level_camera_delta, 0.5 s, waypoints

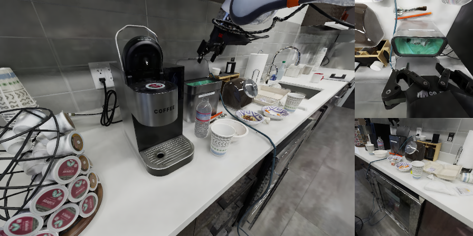R 143 75 720, -28 86 42, -83 0 -55, 88. Camera 389, 0 49 87, 100 -1 0

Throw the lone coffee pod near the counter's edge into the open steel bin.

R510502489497499497501
